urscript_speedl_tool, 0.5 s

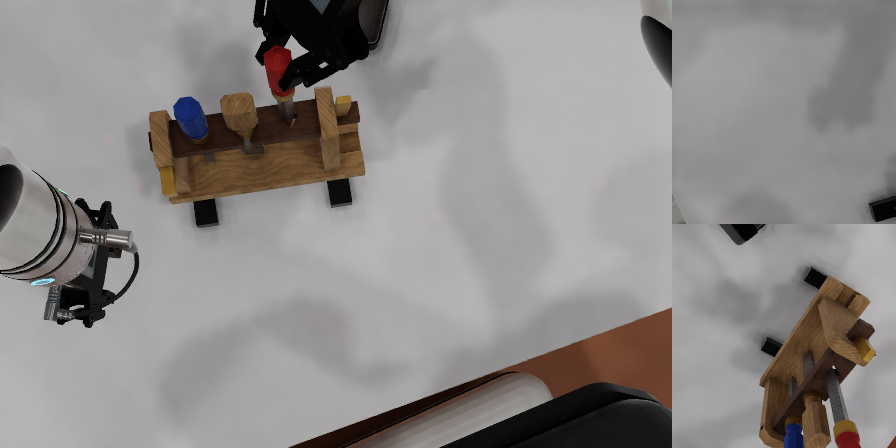R -37 612 229, -39 87 -31, 63 1 -78, 19. L -178 704 94, 0 100 0, 11 0 99, 29. Camera 923, 0 98 18, 100 0 0

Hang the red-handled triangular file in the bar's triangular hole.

speedl(in_tool([0.024, 0.001, 0.037, 0.00, 0.00, 0.00]), a=5) # right
rq_move(255) # right
speedl(in_tool([0.000, 0.000, 0.000, 0.00, 0.00, 0.00]), a=5) # left
rq_move(139) # left
